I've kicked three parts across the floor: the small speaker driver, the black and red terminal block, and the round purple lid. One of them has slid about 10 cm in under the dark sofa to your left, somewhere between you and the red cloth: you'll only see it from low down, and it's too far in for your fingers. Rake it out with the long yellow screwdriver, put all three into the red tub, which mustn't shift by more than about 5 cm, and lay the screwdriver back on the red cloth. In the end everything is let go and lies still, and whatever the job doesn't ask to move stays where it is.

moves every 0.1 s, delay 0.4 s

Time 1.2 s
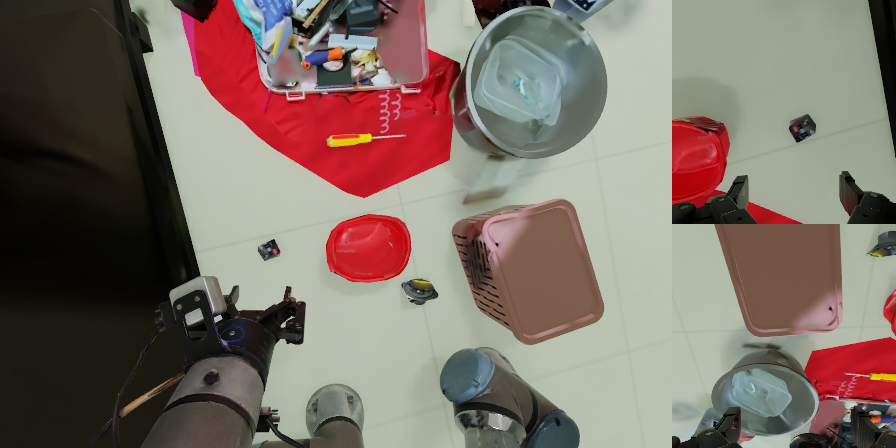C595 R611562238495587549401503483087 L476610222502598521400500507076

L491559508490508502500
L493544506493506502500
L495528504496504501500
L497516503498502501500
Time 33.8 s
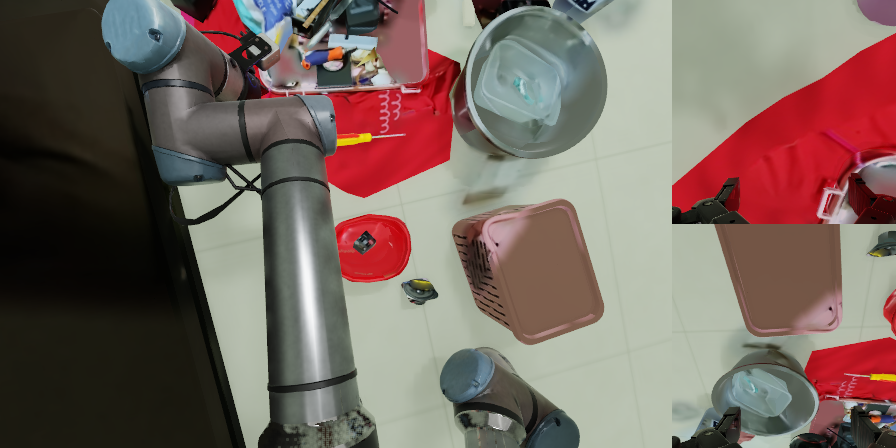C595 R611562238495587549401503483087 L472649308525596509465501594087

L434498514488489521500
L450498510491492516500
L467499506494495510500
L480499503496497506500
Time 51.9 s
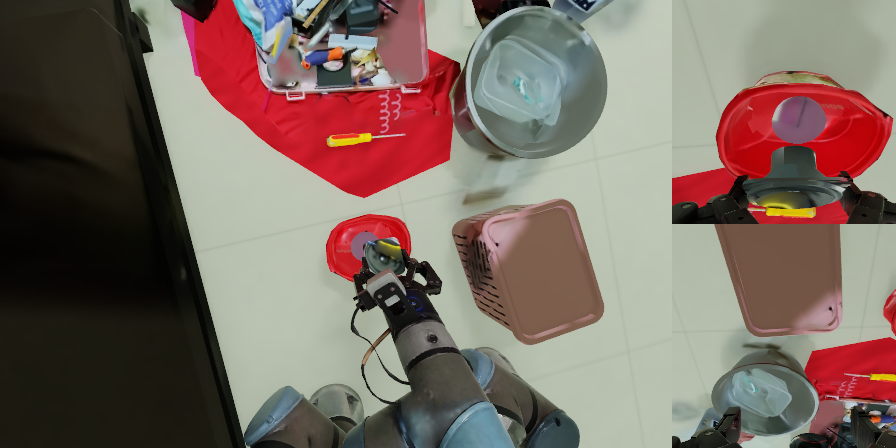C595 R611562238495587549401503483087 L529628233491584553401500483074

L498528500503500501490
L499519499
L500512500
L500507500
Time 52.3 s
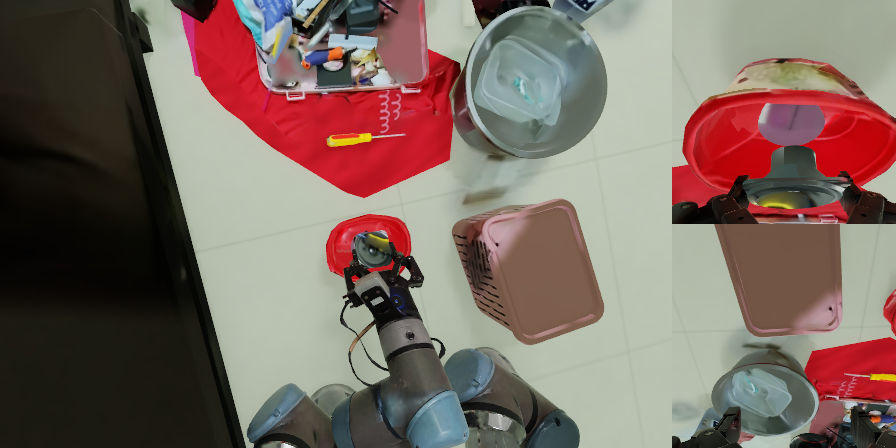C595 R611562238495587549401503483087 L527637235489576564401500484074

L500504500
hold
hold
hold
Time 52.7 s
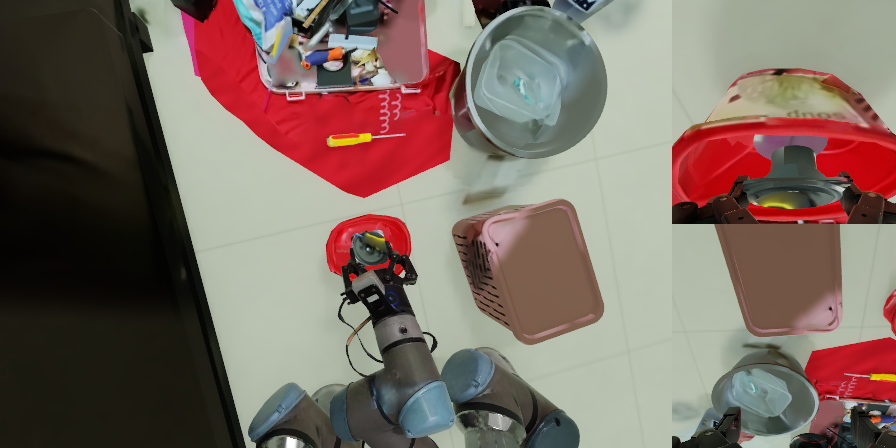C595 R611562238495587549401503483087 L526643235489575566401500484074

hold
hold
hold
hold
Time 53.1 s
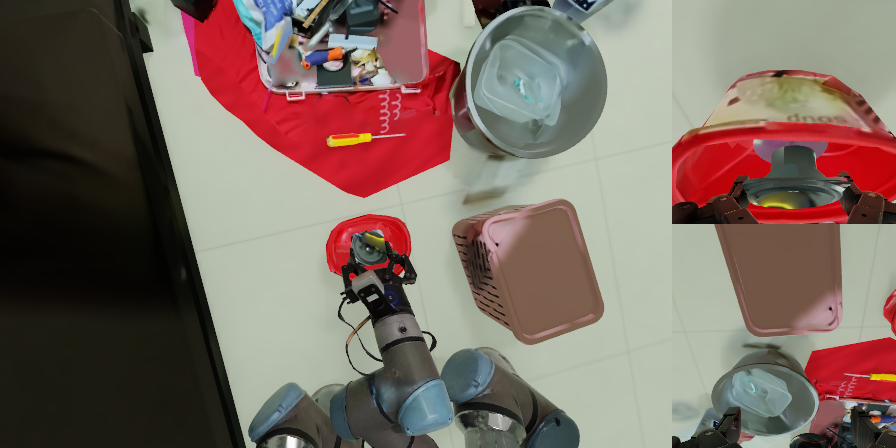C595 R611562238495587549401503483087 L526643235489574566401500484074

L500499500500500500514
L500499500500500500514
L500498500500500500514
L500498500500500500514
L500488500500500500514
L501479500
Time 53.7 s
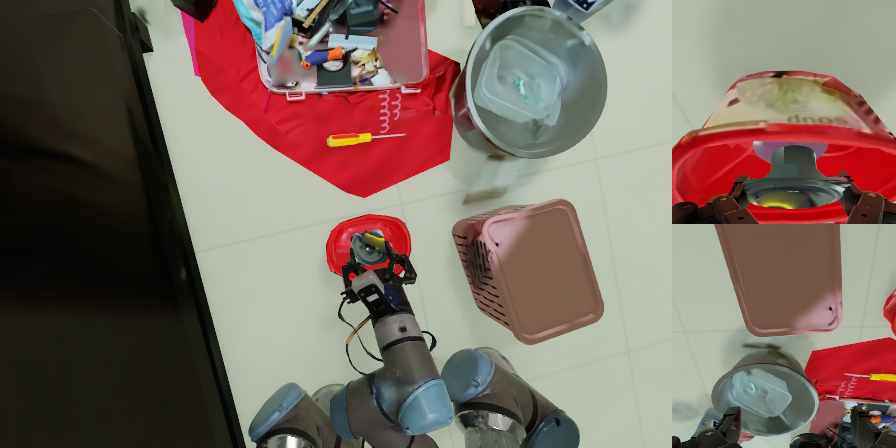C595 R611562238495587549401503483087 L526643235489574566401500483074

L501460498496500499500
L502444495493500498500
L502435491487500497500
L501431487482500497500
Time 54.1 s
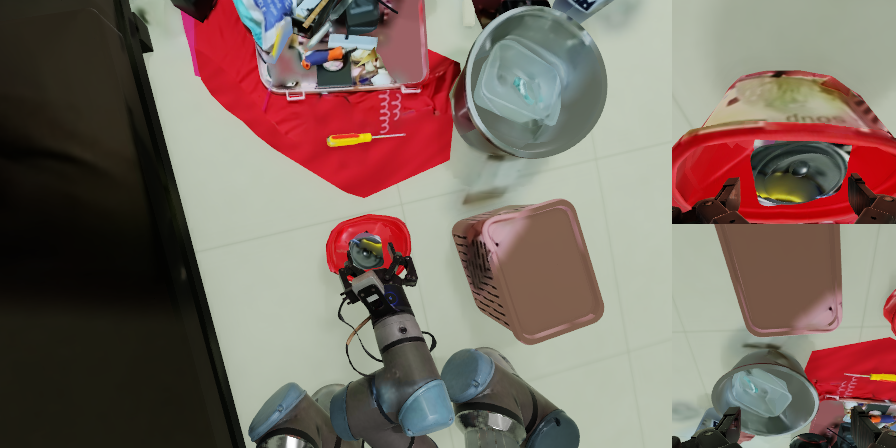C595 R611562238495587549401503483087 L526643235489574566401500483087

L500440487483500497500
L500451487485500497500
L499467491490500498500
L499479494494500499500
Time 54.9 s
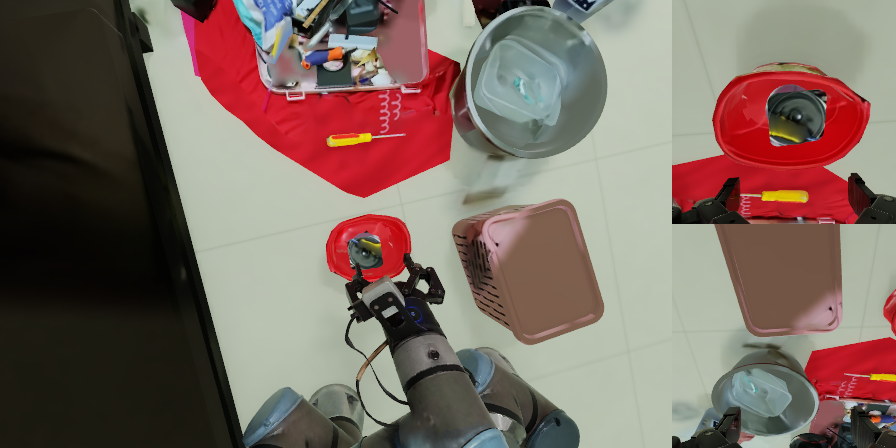C595 R611562238495587549401503483087 L527619231491585551401500483087

hold
hold
hold
hold
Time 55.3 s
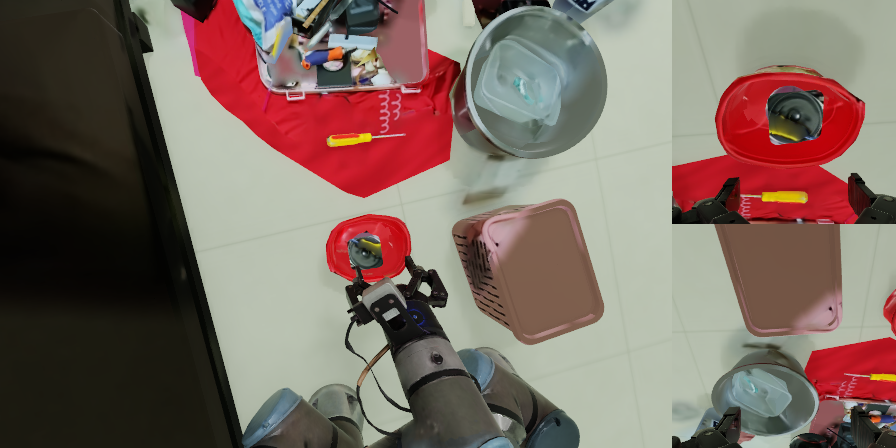C595 R611562238495587549401503483087 L527618231492586550401500483087

hold
hold
hold
hold
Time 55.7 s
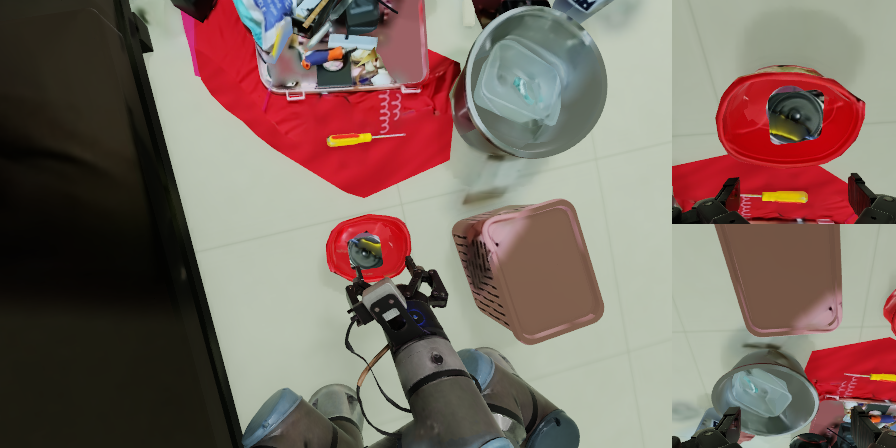C595 R611562238495587549401503483087 L527617231492586550401500483087

hold
hold
hold
hold
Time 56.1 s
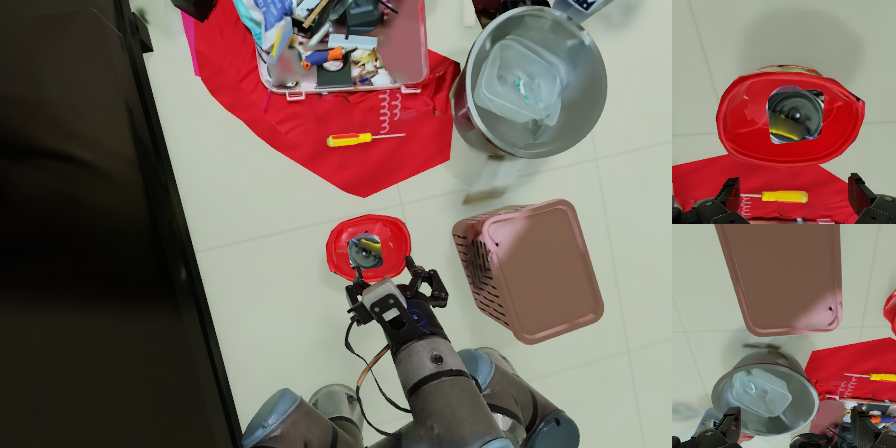C595 R611562238495587549401503483087 L527617231492586550401500483087

done
